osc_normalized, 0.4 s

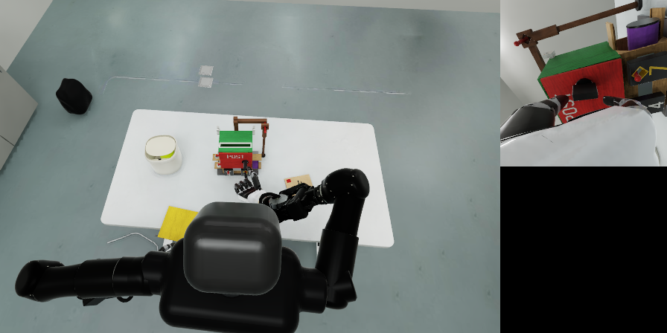R 424 -10 106, 98 22 1, -5 27 -96, 42, tips -25 130 203, -32 186 214, -39 127 163, -60 130 156, -82 134 150. L 161 262 -36, 85 -52 0, 0 1 -100, 24, tips 28 114 189, 30 175 200, 37 127 148, 58 132 141, 79 136 135. Camera -81 -48 1099, 47 2 -88, 4 -100 -1

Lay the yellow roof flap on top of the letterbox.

[0.000, 0.000, 0.000, 0.000, 0.000, 0.000, 0.00, 0.000, 0.000, 0.000, 0.000, 0.000, 0.000, 0.000, 0.000, 0.000, 0.000, 0.000, 0.000, 0.000, 0.000, 0.000, 0.018, -0.012, -0.006, -0.014, 0.013, 0.014, 0.50, 0.000, 0.000, 0.000, 0.000, 0.000, 0.000, 0.000, 0.000, 0.000, 0.000, 0.000, 0.000, 0.000, 0.000, 0.000]
